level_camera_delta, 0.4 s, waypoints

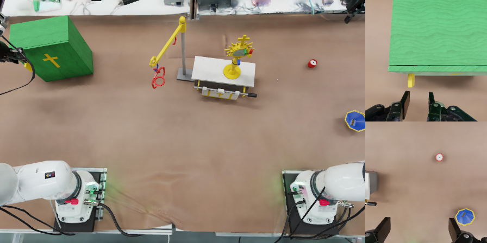R 607 635 576, -5 99 -10, 100 4 -6, 85. L -721 793 550, -5 96 27, 98 0 18, 30. Camera 1051, -2 95 32, 100 2 0

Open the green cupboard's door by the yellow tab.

L477538504504499500501
